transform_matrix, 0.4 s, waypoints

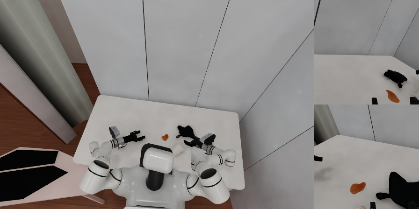R 371 -212 91, 55 60 -58, 61 -76 -22, 64. L 383 129 94, 51 -81 -30, -71 -59 39, 64. Camera -158 -22 1326, 55 4 -84, 7 -100 0
right matrix: 0.569 0.612 0.549 0.371 0.234 -0.761 0.605 -0.212 0.788 -0.216 -0.576 0.091; gripper: 0.064
left matrix: 0.490 -0.708 0.509 0.383 -0.013 -0.590 -0.807 0.129 0.872 0.389 -0.298 0.094; gripper: 0.064

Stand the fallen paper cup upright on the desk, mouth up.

right matrix: 0.842 0.270 0.466 0.348 0.000 -0.865 0.501 -0.187 0.539 -0.422 -0.729 0.105
